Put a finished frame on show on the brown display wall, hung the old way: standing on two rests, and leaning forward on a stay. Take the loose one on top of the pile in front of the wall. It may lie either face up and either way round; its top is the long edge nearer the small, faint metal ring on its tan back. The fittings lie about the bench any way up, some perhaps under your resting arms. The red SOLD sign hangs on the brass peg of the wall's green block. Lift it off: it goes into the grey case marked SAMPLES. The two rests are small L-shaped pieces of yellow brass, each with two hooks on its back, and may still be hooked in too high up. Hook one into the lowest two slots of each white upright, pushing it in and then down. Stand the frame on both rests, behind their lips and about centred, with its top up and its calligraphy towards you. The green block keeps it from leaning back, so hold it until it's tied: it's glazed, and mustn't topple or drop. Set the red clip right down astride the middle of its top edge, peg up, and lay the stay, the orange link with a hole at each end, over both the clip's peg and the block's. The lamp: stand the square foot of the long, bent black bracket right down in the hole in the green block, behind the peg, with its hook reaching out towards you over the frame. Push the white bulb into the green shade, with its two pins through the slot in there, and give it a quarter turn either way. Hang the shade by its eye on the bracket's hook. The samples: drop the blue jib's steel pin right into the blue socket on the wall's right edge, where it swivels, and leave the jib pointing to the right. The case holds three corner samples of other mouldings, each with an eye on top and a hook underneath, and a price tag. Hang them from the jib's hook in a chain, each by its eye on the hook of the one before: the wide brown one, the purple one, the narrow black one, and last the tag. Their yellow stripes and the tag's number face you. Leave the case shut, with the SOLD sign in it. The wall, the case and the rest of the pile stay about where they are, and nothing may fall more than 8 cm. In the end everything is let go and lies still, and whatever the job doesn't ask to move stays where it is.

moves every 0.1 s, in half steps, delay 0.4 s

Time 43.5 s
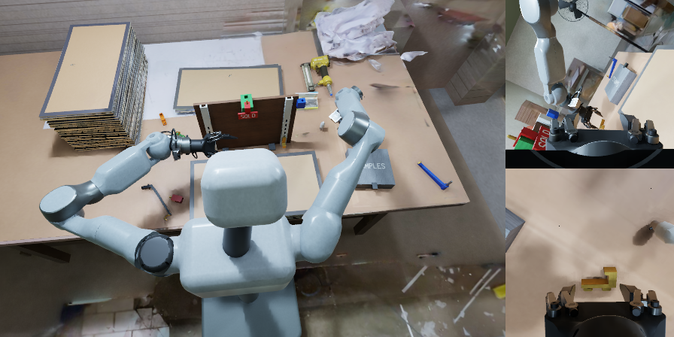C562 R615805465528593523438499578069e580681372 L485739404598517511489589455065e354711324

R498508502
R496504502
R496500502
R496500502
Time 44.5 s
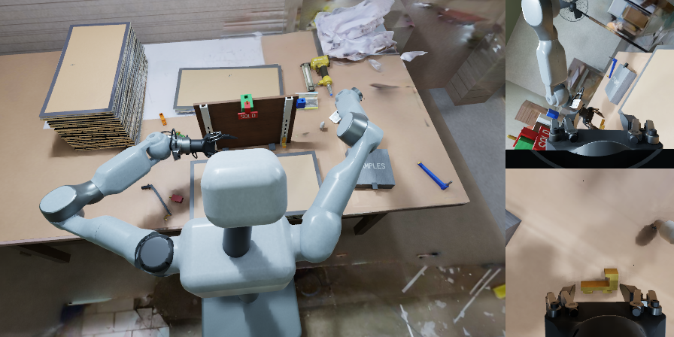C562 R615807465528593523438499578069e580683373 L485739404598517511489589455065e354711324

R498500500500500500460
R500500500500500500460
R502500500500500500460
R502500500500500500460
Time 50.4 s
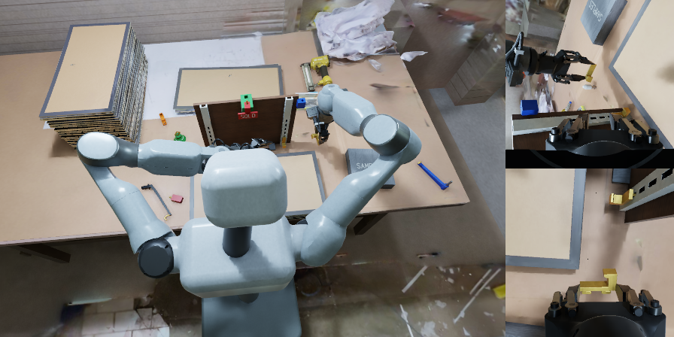C562 R571782432507599510481492598054e590658350 L518747409567552554463585463033e387678356

R473490484498506504490 L508510497508504505500e536454497
R473490486498506504490 L504506502508504505500
R471488486498506504490 L504510500508504505500
R479490490 L504506500506502504500
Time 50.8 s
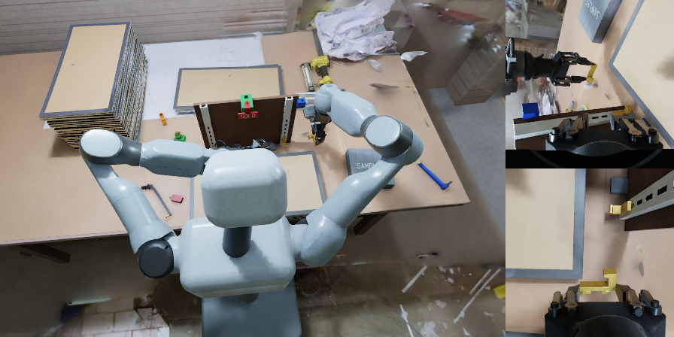C562 R566780430505600508486492599054e591657348 L519748409566551555460586468033e390674357

R479492490498504502490 L504508498506502504500e530468498
R477490488496506504490 L506508500508504503500e536462495
R473488488496506504490 L504510500509504507500
R473488488498506504490 L502510502508504505500
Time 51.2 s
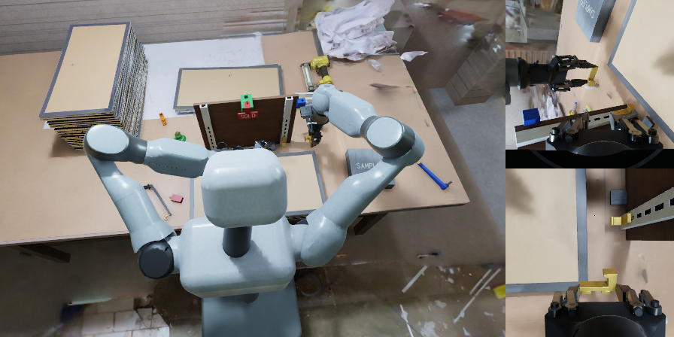C562 R562779427502600507491493599054e591656347 L520749409566550556457587474033e395668357

R471488486498506504490 L506506502508504503500
R471488486498506504490 L504510504508504505500e528482502
R473488488498506504490 L506508502508504505500e534478499
R479492492 L500506504506502504500
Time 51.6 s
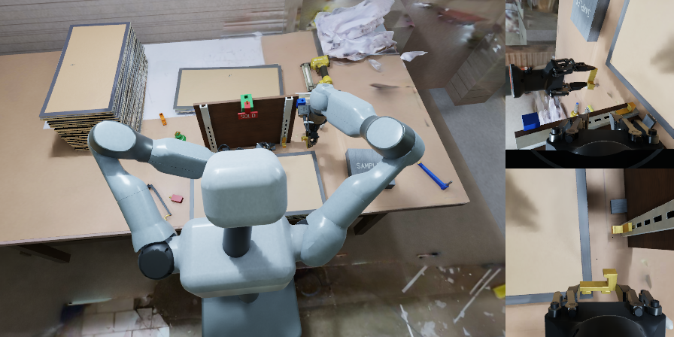C562 R557777425500600505496495600054e590656347 L521750409566548558454587480033e401664357

R479492492498504504490 L502506504506502502500
R475490488496504506490 L504508504508502503500
R473488488496504506490 L504510504508504503500e528490504
R473488488496506506490 L504508504508504503500e528488502
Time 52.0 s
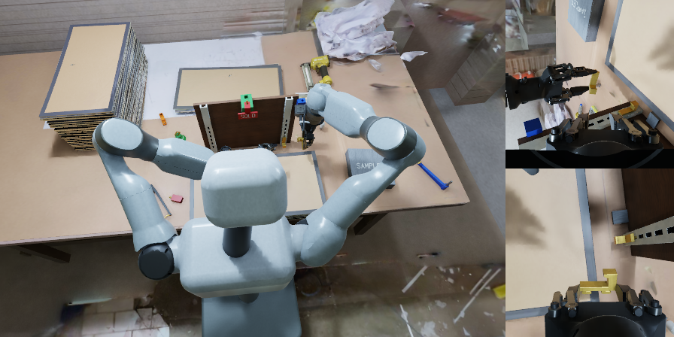C562 R552775422497600504500496600054e590655346 L522752409566547559451586487033e406661358

R471488486496506506490 L502508506510502505500
R473488486496506506490e488484495 L504508504510504505500
R475490488496506504490e484482495 L504510504508504503500
R487492493 L502508506506502502500
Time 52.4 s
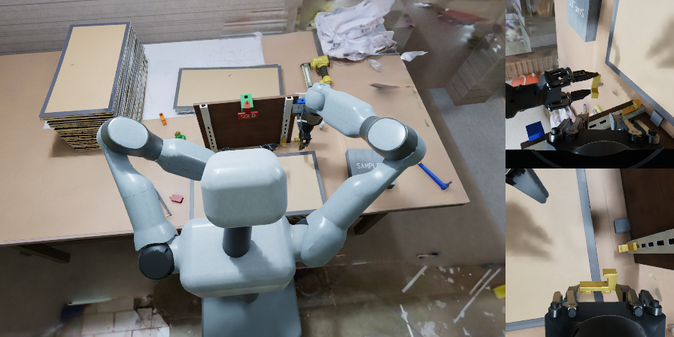C562 R547774420493600502504499600054e590655346 L523753410567544560449586492033e409661358

R485494493498502502490 L506510506
R481492493498504506490 L511508509502502502500
R481492493498504506490e484484497 L511508511
R483492493498502504490e478480498 L509508511502500502500
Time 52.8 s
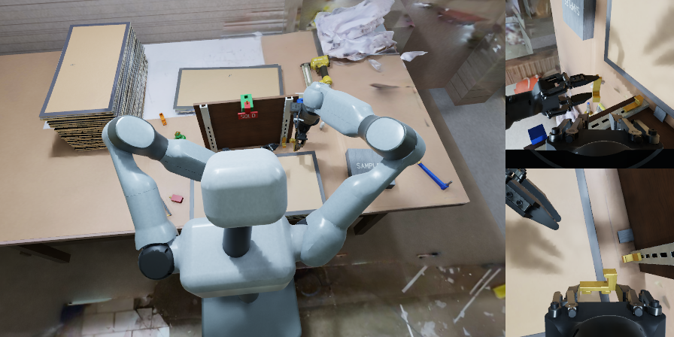C562 R542772417490599499508501600054e589653345 L524754411567542561447585499033e413660359

R494494494498502500490 L509510509
R492496495496502502490 L509508507502500500500
R492496495 L509506507
R490496497498502502490e484488499 L509506507502502502500
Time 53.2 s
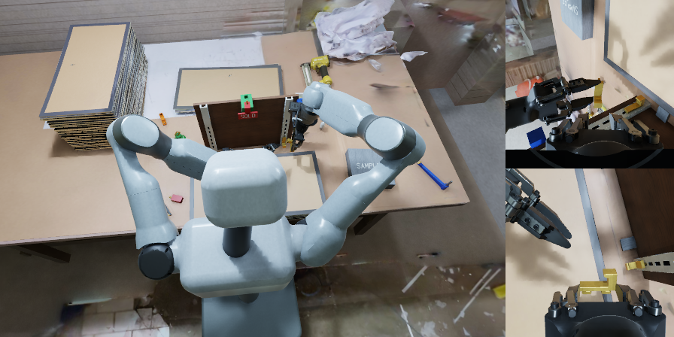C562 R538770416485599498511503599054e588652345 L526755412567542561446584501033e415661361

R488496495e482484497 L507504508
R496496496498502500490 L504506506
R494496496 L504506506
R494496496498502502490 L506508506502500502500e499516510
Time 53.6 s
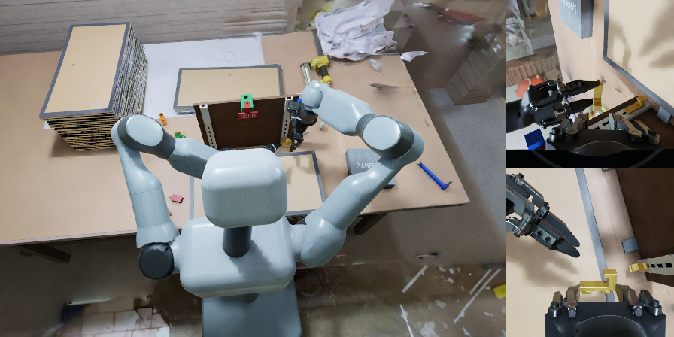C562 R536769415484599497512505599054e586650345 L528757414567541562446584502033e417663362

R492496497 L506508506e499518510
R492496495498502502490e484488497 L508506503
R490494495e482486497 L506502506
R496496496498502500490 L508504505502502500500
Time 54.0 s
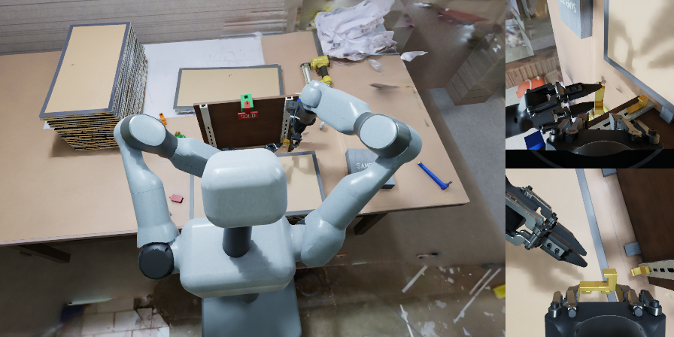C562 R535769414483598496513506599054e584649344 L529757415567541562445584503033e419663363

R492496497 L508504505
R496498496498502502490 L504506504
hold
Re490492499 Le494510504
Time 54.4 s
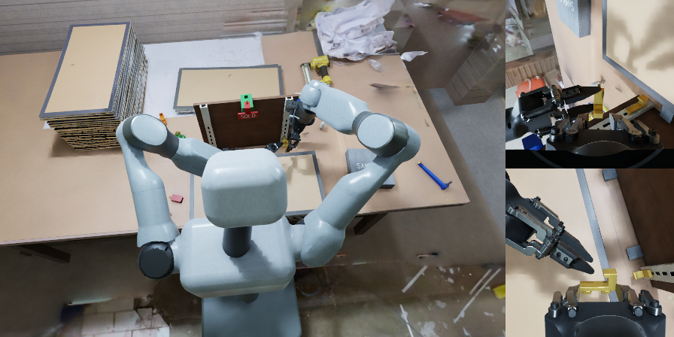C562 R533768414481598495514508599054e582647344 L530758416567541562445584504033e419666364

Re488492499 Le494508504
hold
hold
hold
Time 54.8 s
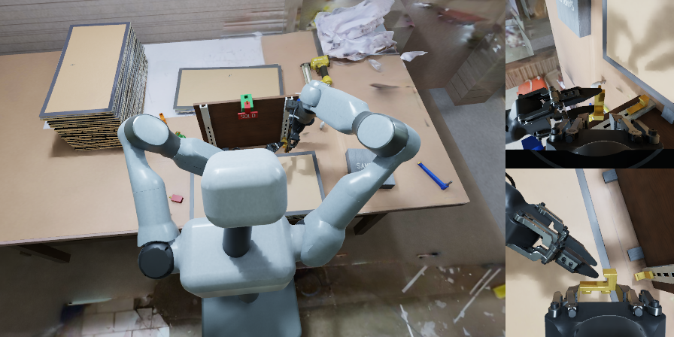C562 R532767413479598494515509599054e582647344 L531759417567541562445584505033e419666365

hold
hold
hold
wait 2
L509504509502500502500
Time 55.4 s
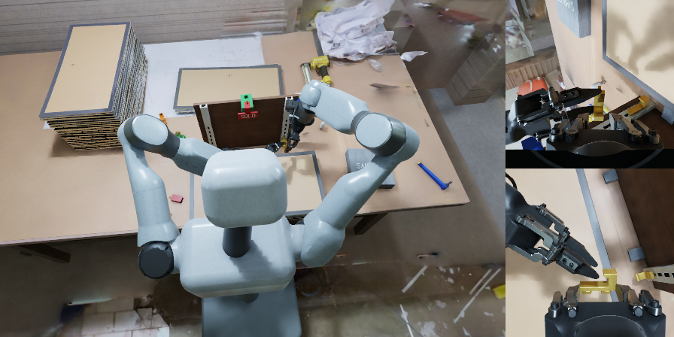C562 R532767413480598494515509598054e581646344 L531759417567540562445584505033e419667365

L515508517502500504500
L517510519
L511504511502500502500
L509506507
L509508507e493522511
L507508510e489526511
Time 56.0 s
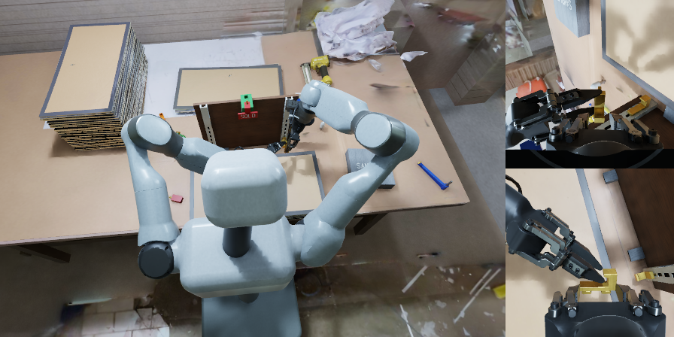C562 R532767413480598494515509598054e581646344 L533760419567541562444583505033e421668366

L505504508
L506502506
L508504505
L508506505e495520508
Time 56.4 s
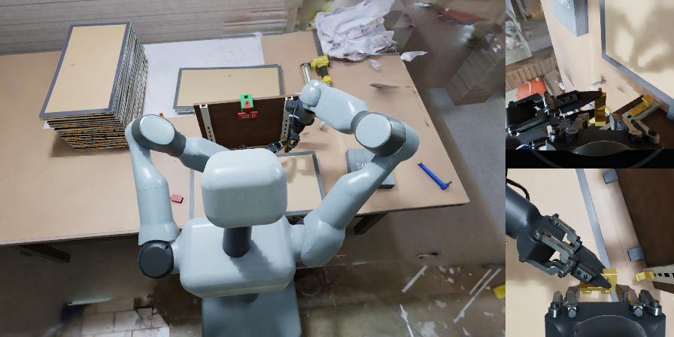C562 R532767413480598494515509598054e581646344 L535761421566541563443582506033e422670367

L506504504e489522509
hold
hold
hold
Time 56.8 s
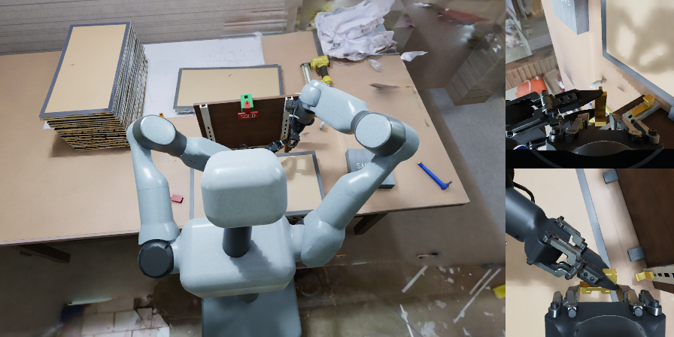C562 R532767413480598494515509598054e581646344 L536762422566541563443582506033e422672368

hold
L500500502500500500467
L500500502500500500467
L498502500500500500480
